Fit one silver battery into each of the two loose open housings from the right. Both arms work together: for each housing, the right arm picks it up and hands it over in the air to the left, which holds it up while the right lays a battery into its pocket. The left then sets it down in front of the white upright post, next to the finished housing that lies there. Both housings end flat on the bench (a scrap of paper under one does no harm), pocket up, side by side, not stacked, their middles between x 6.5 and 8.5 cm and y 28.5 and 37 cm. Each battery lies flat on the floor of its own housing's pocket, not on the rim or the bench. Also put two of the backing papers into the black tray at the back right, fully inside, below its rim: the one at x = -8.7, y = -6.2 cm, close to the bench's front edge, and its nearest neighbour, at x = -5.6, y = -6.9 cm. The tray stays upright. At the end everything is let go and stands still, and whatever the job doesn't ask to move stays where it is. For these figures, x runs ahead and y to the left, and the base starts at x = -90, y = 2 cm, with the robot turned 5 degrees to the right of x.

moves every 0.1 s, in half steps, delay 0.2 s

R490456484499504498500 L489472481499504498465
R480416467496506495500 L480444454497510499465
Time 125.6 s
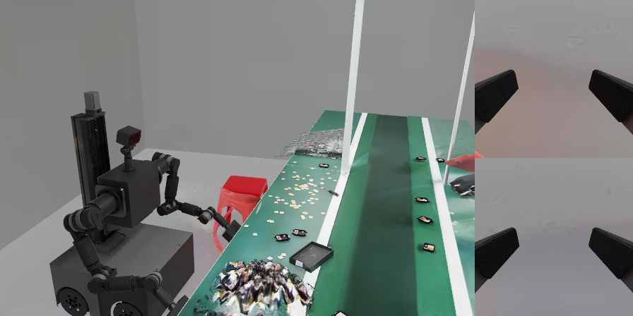C520 R463830607571565472463499407086e343792646 L517843806572566477470500405086e399796850 E500513

R476408462496506495500e488486447 L475438447497512499488
R476408462494508496500e489480434 L473436448497512497500
R478404461494508496500 L476436449497512497500
R477406459494506496500 L476438449497512499500
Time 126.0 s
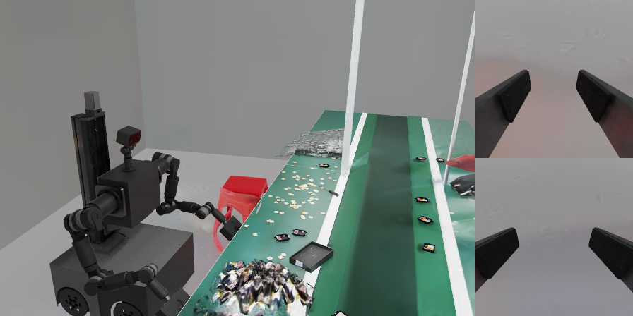C520 R458813601572562467458500409086e342791640 L513832799572564472465499406054e398796850 E500513

R478404463496506495500e504472439 L476436449497512499500
R478404461496508495500e495450438 L476436449499512496500
R476402457494508496500 L475434447499512496500
R476402457494508496500 L473434454497512499500e785300737
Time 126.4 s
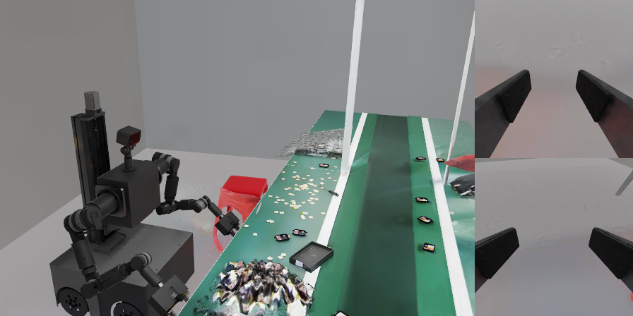C520 R454794595572558463454501411086e342787630 L508820791570563466458498409054e399796848 E500513

R487444475 L486458477501510497500e757328698
R486446471497504499500e504468456 L477468495508510499500e759280640
R479418459497506497500e497444448 L478458491508510497500e660330558
R487444470495504498500 L492464501505506496500e558408515
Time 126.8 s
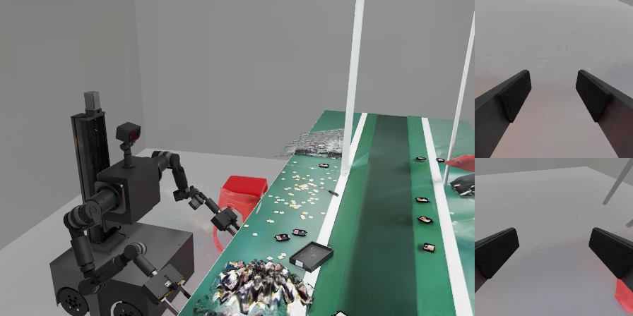C520 R450775587573555458450501414086e343777623 L503806776568559456450493413053e428778870 E500513

R487446469497504499500 L486458479501506497500
R478418455497506497500 L478446457499510496500
R485444469497504497500 L482460473500508500500
R487446469497506497462e482446479 L481460475501508502500
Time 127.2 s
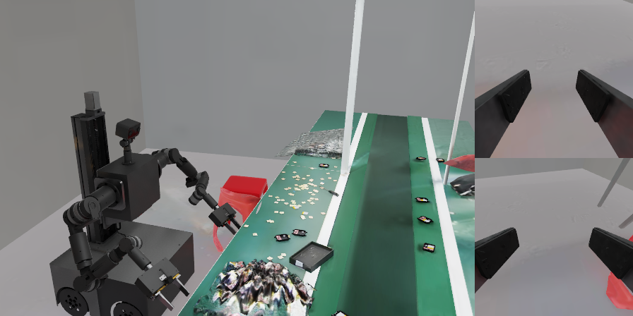C520 R446761580572552455447501415086e341768617 L501797773568558455447497415053e446757875 E500513

R477422453495510498462e485432469 L476446457499510498500
R484444467494506500484 L482462473499506498500
R485444465493506498500 L480460473500508500500
R478422449492510496500 L475444458498512501500
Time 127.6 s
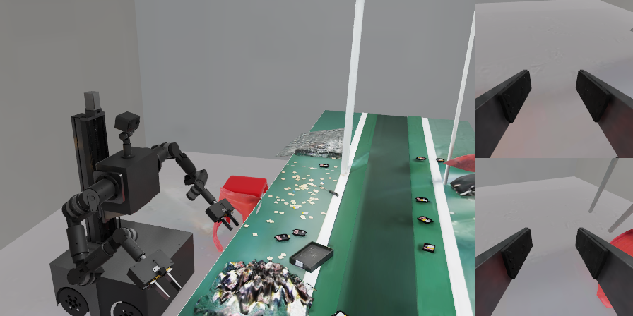C520 R443748573572549450443501418052e339758613 L497788766566557451442497419053e445753871 E500513

R472408440492512494500 L473432452497512499500
R472408440492512494500 L471432455499512498500
R474410437492510496500 L468432452497512499500
R474412437490510497500e481426477 L471432453497512499500
